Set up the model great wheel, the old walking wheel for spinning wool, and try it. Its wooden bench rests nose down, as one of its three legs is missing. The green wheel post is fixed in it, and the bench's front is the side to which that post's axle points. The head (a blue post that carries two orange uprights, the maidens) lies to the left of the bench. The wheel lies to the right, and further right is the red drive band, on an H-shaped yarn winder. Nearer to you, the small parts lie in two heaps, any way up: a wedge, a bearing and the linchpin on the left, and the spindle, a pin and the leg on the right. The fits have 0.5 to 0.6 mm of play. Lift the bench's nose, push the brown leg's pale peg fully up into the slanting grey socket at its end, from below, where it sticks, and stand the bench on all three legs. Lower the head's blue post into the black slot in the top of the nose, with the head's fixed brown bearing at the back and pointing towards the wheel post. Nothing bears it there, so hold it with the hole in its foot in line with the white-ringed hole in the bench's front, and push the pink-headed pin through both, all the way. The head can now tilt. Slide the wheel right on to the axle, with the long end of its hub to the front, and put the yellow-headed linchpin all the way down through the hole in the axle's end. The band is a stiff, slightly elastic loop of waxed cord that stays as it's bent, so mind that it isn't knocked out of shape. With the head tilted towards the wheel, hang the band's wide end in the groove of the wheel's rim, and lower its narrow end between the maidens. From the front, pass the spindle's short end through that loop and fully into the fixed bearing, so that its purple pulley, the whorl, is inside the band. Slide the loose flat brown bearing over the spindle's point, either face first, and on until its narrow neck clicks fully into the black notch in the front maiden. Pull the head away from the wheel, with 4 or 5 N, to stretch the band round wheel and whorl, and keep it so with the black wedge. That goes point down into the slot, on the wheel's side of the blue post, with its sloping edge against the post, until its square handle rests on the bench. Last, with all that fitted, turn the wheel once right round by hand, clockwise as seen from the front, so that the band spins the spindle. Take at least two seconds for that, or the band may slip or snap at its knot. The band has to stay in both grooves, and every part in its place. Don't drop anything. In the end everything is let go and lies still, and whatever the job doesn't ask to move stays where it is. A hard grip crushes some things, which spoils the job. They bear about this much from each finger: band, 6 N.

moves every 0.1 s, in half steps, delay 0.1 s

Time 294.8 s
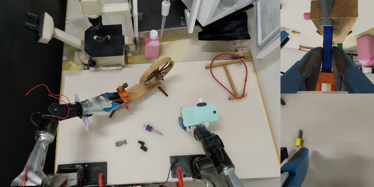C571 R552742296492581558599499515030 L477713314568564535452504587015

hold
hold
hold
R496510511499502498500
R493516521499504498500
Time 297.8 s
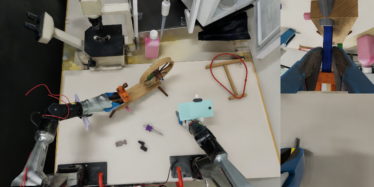C571 R550748303495581559599499511011 L477713314568564535452504587015

hold
R498478501499494496490
R500456503499490493490
R495438517506466475490
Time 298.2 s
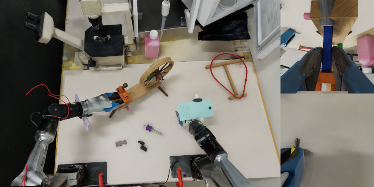C571 R550748303495581559599498511011 L477713314568564535452504587015

R487430528511444463490
R488428540517428451490
R494426543520420445490
R498424545522420441490
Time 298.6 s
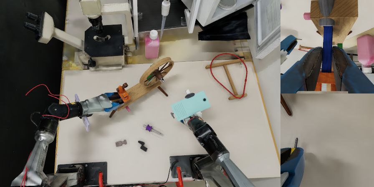C571 R549738307493580560589478540011 L477713314568564535452504587015

R498422545522418438490
R495420545522420438490
R495418545526420436490
R491420543526422436490
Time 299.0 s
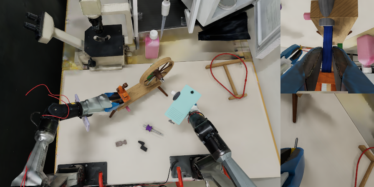C571 R548728313490576564557452567011 L477713314568564535452504587015

R490420542526422436490
R487418541527424435490
R483418539529424433490
R479420535527426435490
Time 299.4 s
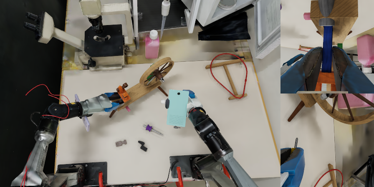C571 R546716321486572568497431572010 L477713314568564535452504587015

R476418534529426433490
R469420532529426431490
R461424528530426432490
R455430523530428432490
